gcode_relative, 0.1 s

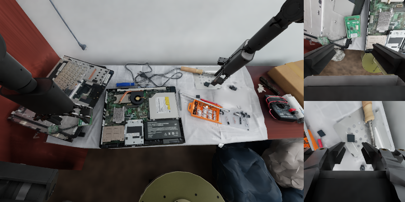R 618 -158 61, 16 7 -99, 83 -55 9, 40. L 404 423 131, -1 1 -100, 1 -100 -1, 78. Camera 240 184 555, 48 -5 -88, -6 -100 2

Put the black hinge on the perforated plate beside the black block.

T1 G91 G1 X-1.9 Y-1.5 Z-2.6 A-0.1 B0.1 C0.1 S42.5
